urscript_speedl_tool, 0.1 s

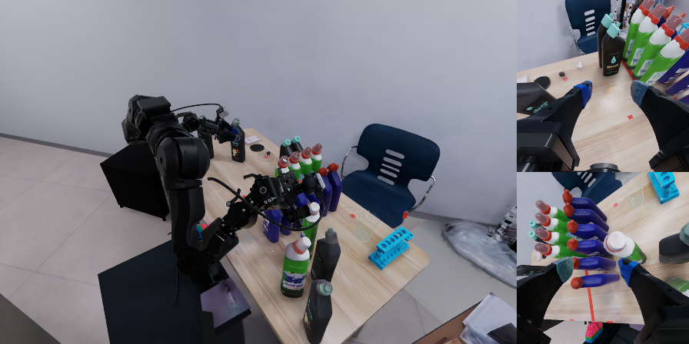R 126 501 536, 53 62 58, 31 50 -81, 59. L -87 521 941, 89 42 19, 21 -1 -98, 51. Camera 784, 0 60 80, 100 0 0

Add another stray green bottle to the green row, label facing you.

speedl(in_tool([0.001, 0.035, -0.002, 0.00, -0.05, 0.10]), a=5) # right
rq_move(91) # right
speedl(in_tool([0.000, 0.000, 0.000, 0.00, 0.00, 0.00]), a=5) # left
rq_move(115) # left
